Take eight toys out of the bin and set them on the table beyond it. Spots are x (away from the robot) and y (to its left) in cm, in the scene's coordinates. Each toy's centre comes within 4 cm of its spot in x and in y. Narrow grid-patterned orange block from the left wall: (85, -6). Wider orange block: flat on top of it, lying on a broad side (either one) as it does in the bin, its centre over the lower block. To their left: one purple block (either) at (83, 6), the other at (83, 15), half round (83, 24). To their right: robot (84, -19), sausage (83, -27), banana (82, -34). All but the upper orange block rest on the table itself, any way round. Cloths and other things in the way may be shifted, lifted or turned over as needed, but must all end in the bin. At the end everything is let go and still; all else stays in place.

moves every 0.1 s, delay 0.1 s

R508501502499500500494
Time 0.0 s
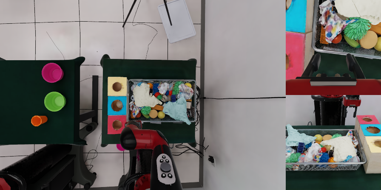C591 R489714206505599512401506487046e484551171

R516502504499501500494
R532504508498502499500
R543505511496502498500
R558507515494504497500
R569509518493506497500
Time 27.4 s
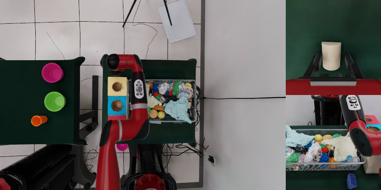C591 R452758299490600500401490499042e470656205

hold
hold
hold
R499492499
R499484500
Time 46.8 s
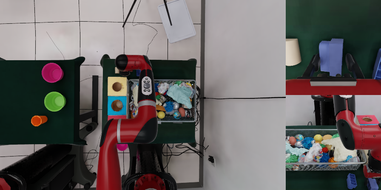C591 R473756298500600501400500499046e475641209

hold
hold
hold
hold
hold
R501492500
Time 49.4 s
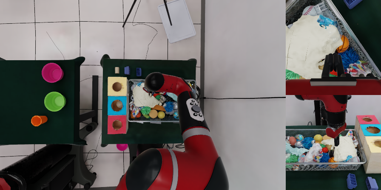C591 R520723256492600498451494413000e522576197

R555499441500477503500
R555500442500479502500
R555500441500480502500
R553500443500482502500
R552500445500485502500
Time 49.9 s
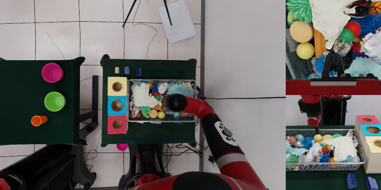C591 R542723231491599494487493401000e547568187

R544499453500490502500
R536499461500493501500
R524499474500496501500
R516500483500498500500
R508500492
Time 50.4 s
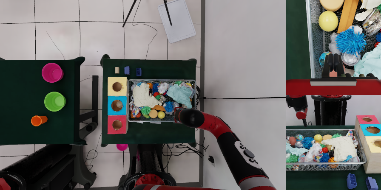C591 R558724214490599493501493400000e563565178

R502499497
hold
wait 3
R496506499
R493512497
R488523494
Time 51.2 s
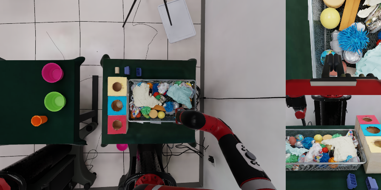C591 R557725213490599494501494400000e565567178

R485530493
R488534494
R493535497
R497531498
R498526498
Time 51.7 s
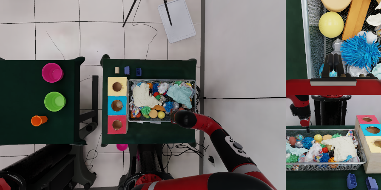C591 R553741211490599493501493400000e567576185

R499519499
R500515499
R500512500
R500511499
R500507502500500500540
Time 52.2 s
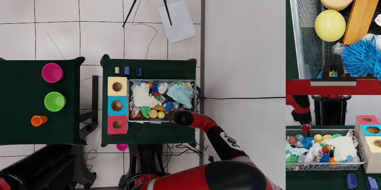C591 R553747211490599493501493400005e568582189

R501504503500500500540
R501502505500500500533
R500501505499500500513
R499501506
R498500507
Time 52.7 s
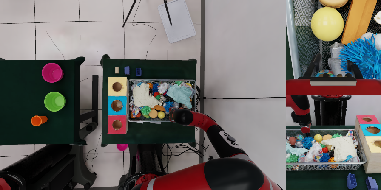C591 R554748213490599493501493400042e568584189

R498500504
R499501502
R499504501
R499508501
R499510500
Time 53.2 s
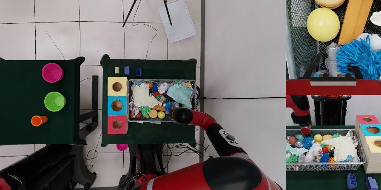C591 R553749214490599493501493400042e568585190

R499511500
R500511499
R500511500
R501511499
R501511499
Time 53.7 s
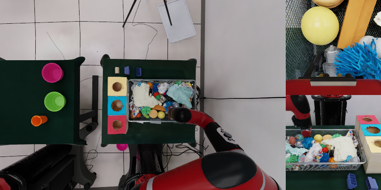C591 R553754215490599493501493400042e569589192

R500507499
R500503499
R501501500500500500460
R501501500500500500460
R501501499500500500471
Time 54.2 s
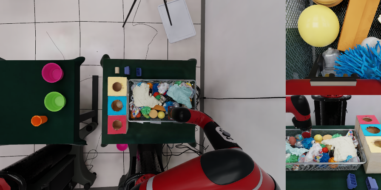C591 R553755214490599493502493400031e569590192

R501501499500500500471
R501501500500500500471
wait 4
R500492499
R499484499
R498475500
R497470501
R497462500500504500490
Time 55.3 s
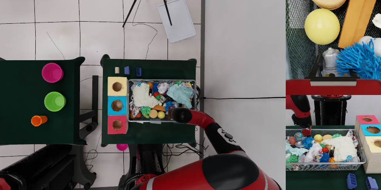C591 R552747214489599493502493400031e567583189

R497456500500508500490
R498448502500512499490
R499443506501514499490
R500453520501514499490
R502465531500515500490
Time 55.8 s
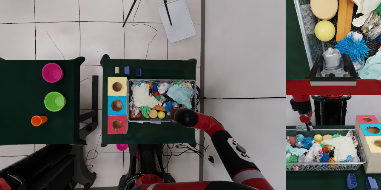C591 R551723219488599495477492403031e559568183

R503482551501518500490
R504493565501522499490
R504500573501525499490
R502502575500527499490
R503503576500528500490
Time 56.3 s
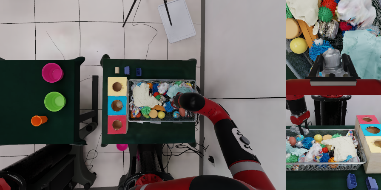C591 R554719251487599501436492424030e549574191

R503503577501528499490
R503504576501528499490
R502503576500527499490
R502504575500525499490
R502504575501523499490
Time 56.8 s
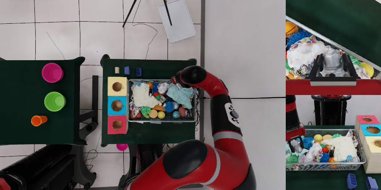C591 R558720288489599507406492466030e538596205

R501510564501519499490
R501516553501515499490
R500533534500513499490
R499547521501512499490
R497554506500510500490
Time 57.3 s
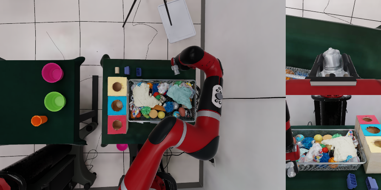C591 R559730307492599510401493491030e531623213

R497553501499508500490
R498545500499504500490
R496540500
R496529500
R496521500
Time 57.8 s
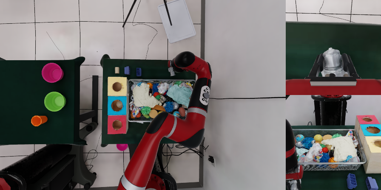C591 R559750306493599510400493499030e530645214

R497514502
R497512501
R496508502e497513498
R496504501
R496500503501500501514
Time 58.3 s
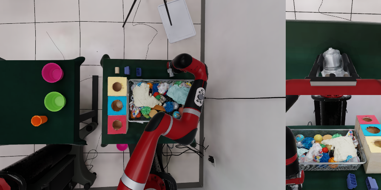C591 R559755307493599510400493498030e528655212

R498500502501500500513
R498501500500500500510
Re498503500
hold
hold
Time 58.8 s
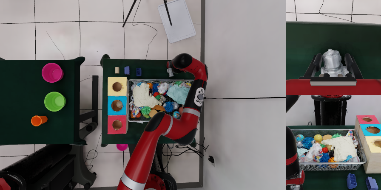C591 R559755307493599510400493499041e528655212

hold
hold
hold
hold
R500492500
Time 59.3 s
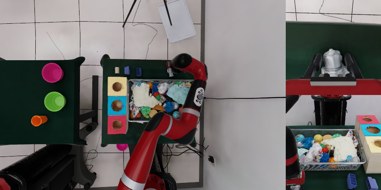C591 R558756307493599510400493498041e528652213

R500485500
R503471499
R503462500
R504450499499501499500
R504442500
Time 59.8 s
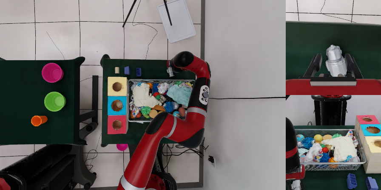C591 R557743306493599509400493499041e529635214

R499444494498500498500
R493450487
R482466473498499498506
R476477462497500498506
R468488448496500498500
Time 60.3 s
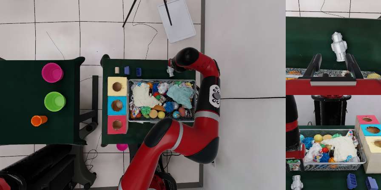C591 R551723295496600506400497500046e524605210

R463494442496499498500
R461496440495499498500
R463496443496499498500
R469496453
R475497460498500499500
